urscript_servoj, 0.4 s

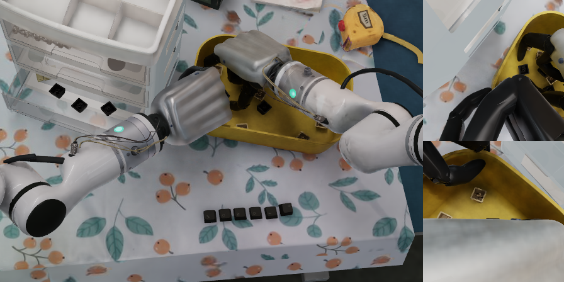R joints 51 -94 12 -58 -85 27 9, 466 -138 8, -25 44 -86, 87 50 0, 29, tips -11 97 114, -27 122 138, -27 80 81, -39 88 64, -56 85 55. L joints -70 -115 -8 -61 70 47 64, 426 -86 48, 38 -7 -92, 29 -94 19, 3, tips 1 100 105, 23 108 136, 24 80 83, 37 88 66, 53 88 56. Camera 2 9 866, 41 -13 -90, -7 -99 11
servoj([0.8851, -1.6383, 0.2089, -1.0059, -1.4756, 0.4637, 0.1574]) # right
rq_move(185) # right
set_thumb([-0.011, 0.097, 0.114]) # right
set_index([-0.027, 0.122, 0.138]) # right
set_middle([-0.027, 0.080, 0.081]) # right
set_ring([-0.039, 0.088, 0.064]) # right
set_little([-0.056, 0.085, 0.055]) # right
servoj([-1.2186, -2.0104, -0.1458, -1.0627, 1.2185, 0.8277, 1.1187]) # left
rq_move(248) # left
set_thumb([0.001, 0.100, 0.105]) # left
set_index([0.023, 0.108, 0.136]) # left
set_middle([0.024, 0.080, 0.083]) # left
set_ring([0.037, 0.088, 0.066]) # left
set_little([0.053, 0.088, 0.056]) # left

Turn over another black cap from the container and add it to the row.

servoj([0.8876, -1.6415, 0.2036, -0.9965, -1.4878, 0.4640, 0.1733]) # right
rq_move(212) # right
set_thumb([-0.011, 0.097, 0.113]) # right
set_index([-0.027, 0.118, 0.137]) # right
rq_move(255) # left
set_thumb([0.001, 0.100, 0.106]) # left
set_index([0.023, 0.107, 0.136]) # left
